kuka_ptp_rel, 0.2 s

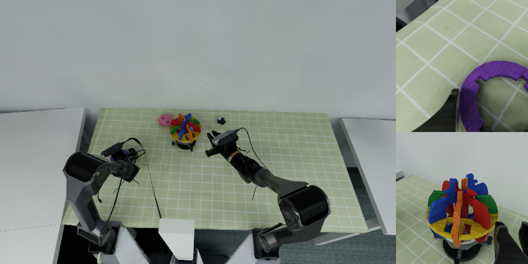R joints 25 88 -33 -17 -38 10, 364 -90 189, 80 55 -24, 57 -82 0, 16. L joints -21 105 -30 -78 -42 24, 331 322 17, 57 47 -67, 64 -77 0, 89. Camera -128 -32 944, 55 0 -83, 3 -100 2

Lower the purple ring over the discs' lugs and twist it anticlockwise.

R: GRIP(15.4)
L: PTP_REL {A1 -0.08, A2 -1.53, A3 -0.18, A4 -2.08, A5 0.21, A6 2.55}
L: GRIP(48.0)
